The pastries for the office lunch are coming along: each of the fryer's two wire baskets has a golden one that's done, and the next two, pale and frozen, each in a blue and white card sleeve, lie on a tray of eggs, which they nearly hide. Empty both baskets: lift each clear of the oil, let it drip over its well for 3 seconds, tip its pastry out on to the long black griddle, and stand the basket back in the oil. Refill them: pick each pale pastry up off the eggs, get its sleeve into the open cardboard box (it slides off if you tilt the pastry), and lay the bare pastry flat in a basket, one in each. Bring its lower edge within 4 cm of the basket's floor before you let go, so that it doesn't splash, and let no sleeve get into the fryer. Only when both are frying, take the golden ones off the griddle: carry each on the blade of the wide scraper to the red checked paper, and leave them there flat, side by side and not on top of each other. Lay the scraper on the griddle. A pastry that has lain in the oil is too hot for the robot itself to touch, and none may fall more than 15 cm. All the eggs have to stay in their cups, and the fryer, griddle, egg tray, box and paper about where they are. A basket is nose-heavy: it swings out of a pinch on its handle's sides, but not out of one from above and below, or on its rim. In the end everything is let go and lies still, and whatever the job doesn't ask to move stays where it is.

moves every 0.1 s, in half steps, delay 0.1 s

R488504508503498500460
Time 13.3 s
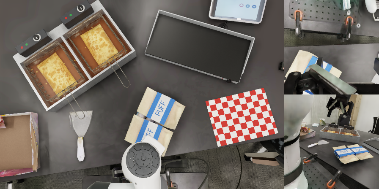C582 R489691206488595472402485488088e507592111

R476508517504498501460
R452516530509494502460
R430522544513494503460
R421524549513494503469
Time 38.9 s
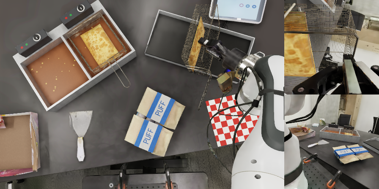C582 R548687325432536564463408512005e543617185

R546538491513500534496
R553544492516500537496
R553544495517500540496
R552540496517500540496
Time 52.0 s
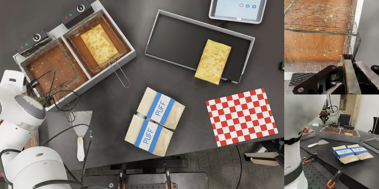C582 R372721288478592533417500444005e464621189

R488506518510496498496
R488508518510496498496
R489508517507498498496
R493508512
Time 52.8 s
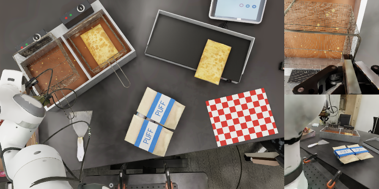C582 R370722291479591536418504443005e462623190

R503496497
R503498497
R504500495
R504500495
R504500495
R504500495
R504500495
R504500495
R504500495
R504500495
R504500495
R504500495
R504500495
R503498497
R503498497
R503496497
R503496497
R503504497
R501514498500498500496
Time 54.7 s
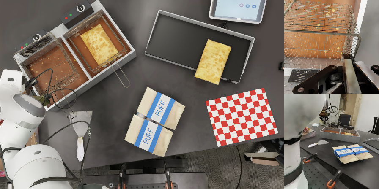C582 R370722291479591536418504443005e462623190

R501538498499496502496
R500560500499492502496
R497578503500492503496
R495586509503490503496
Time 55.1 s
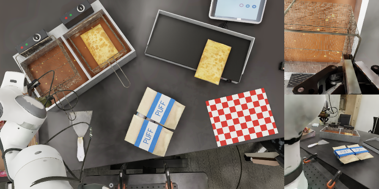C582 R372726289479591535418504442005e462623190

R493580512503490503496
R493570515503492503496
R490556515503494503496
R490546515505494504496
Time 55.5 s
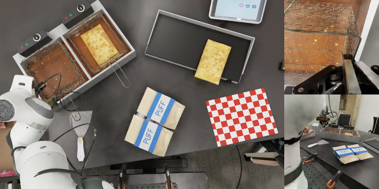C582 R372736288479592534419503441005e461627192

R489538517505494504496
R489534517505494504496
R490528515504494501496
R490528515504496501496
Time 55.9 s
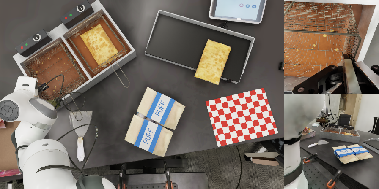C582 R372741287478592534420503440005e460629193

R489528517504496501496
R488530518505496504496
R486528517505496504496
R486522517505496504496
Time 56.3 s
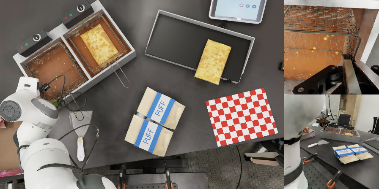C582 R373743287478592534420503440005e460630194

R486518517504496501496
R487516515
R487516515
R487516515
R487514515
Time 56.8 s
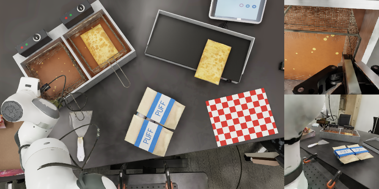C582 R373744288478591534420503440005e460631194

R489514514
R492510509
R495506506
hold
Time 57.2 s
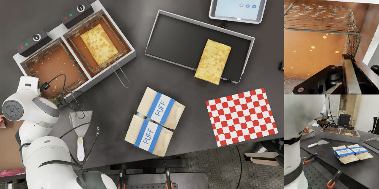C582 R371745290477591535421504439005e459633195

hold
R503500497
R504500495
R504500495
R504500495499500502520
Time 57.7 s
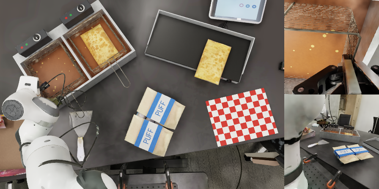C582 R371745290477591536421504439005e458634195

R504500495499500502520
R504500495499500502519
R504500495499500502510
R504500495
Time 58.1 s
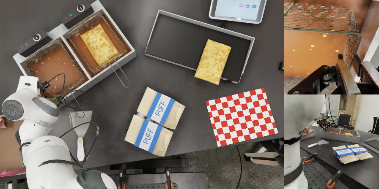C582 R371745290477591536421504439024e458634195

R504500495
R504500495
R504500495
R503500497
R501498496
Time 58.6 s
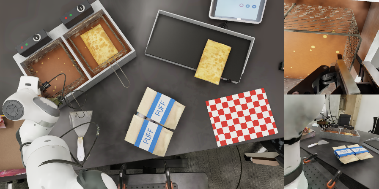C582 R371746290477591535421504439025e459634195

R500496497
R498496496
R501486493
R506476489
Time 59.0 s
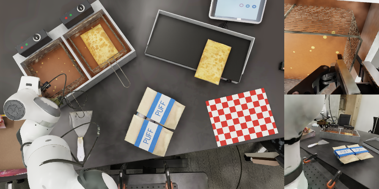C582 R371746290476590535421503439025e459634195

R514452480
R521428471
R537416474
R552414478
